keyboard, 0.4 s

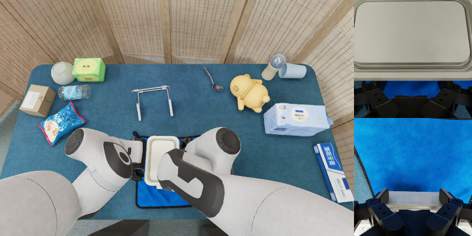R 11 776 123, -34 94 0, 1 0 -100, 85. L -113 778 123, 42 91 -1, -2 0 -100, 85. Camera 849, 0 93 36, 100 0 0

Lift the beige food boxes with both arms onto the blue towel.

R> d29 f22 s18 L> d29 f23 s19 q1
